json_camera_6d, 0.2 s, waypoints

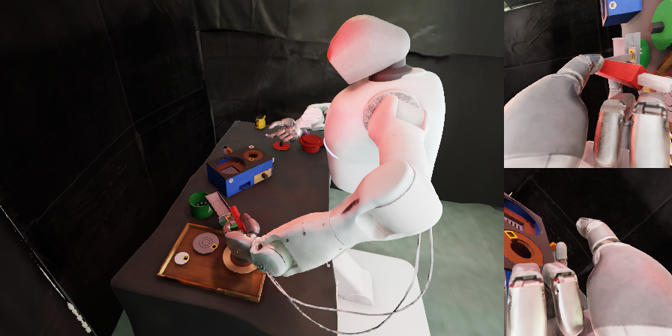R 75 -161 1250, -83 11 -55, 28 -76 -58, 30, tips -45 -76 198, -43 -113 198, -24 -78 95, -3 -79 90, 15 -86 80. L -43 161 895, -5 -42 91, -77 59 23, 13, tips -43 83 192, -44 107 193, -26 77 97, -6 78 92, 12 85 81. Camera 784, 0 -82 -58
{"right": {"position": [0.075, -0.161, 1.250], "rotation": [0.484, 0.639, -0.598, 0.282, -0.761, -0.585], "gripper": 0.030, "thumb": [-0.045, -0.076, 0.198], "index": [-0.043, -0.113, 0.198], "middle": [-0.024, -0.078, 0.095], "ring": [-0.003, -0.079, 0.090], "little": [0.015, -0.086, 0.080]}, "left": {"position": [-0.043, 0.161, 0.895], "rotation": [0.633, 0.691, 0.350, -0.773, 0.591, 0.230], "gripper": 0.013, "thumb": [-0.043, 0.083, 0.192], "index": [-0.044, 0.107, 0.193], "middle": [-0.026, 0.077, 0.097], "ring": [-0.006, 0.078, 0.092], "little": [0.012, 0.085, 0.081]}}

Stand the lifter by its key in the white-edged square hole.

{"right": {"position": [0.075, -0.161, 1.250], "rotation": [0.484, 0.639, -0.598, 0.283, -0.761, -0.585], "gripper": 0.031, "thumb": [-0.045, -0.076, 0.198], "index": [-0.043, -0.113, 0.197], "middle": [-0.024, -0.078, 0.095], "ring": [-0.003, -0.079, 0.090], "little": [0.015, -0.086, 0.080]}, "left": {"position": [0.009, 0.154, 0.910], "rotation": [0.637, 0.675, 0.373, -0.766, 0.610, 0.203], "gripper": 0.000, "thumb": [-0.044, 0.083, 0.193], "index": [-0.044, 0.106, 0.193], "middle": [-0.026, 0.077, 0.097], "ring": [-0.006, 0.079, 0.092], "little": [0.012, 0.085, 0.081]}}
